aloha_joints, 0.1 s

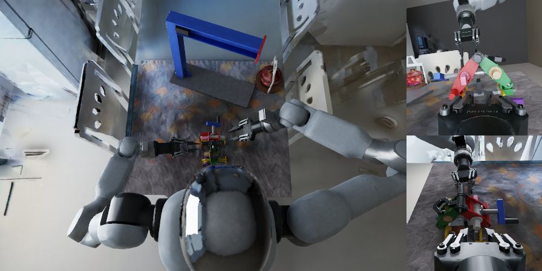R joints 10 27 -73 112 45 -17 -40, 346 -72 139, -3 69 -73, 100 2 -2, 33. L joints -101 53 162 -87 -26 -25 70, 314 66 80, 9 -99 -9, -99 -8 -12, 21. Camera -8 28 1217, 31 1 -95, 2 -100 -1
[-1.764, 0.930, 2.836, -1.517, -0.449, -0.442, 1.229, 0.20, 0.182, 0.475, -1.278, 1.956, 0.780, -0.298, -0.694, 0.32]

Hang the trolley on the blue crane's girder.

[-1.808, 0.982, 2.821, -1.440, -0.475, -0.398, 1.334, 0.19, 0.182, 0.475, -1.278, 1.956, 0.780, -0.298, -0.694, 0.32]
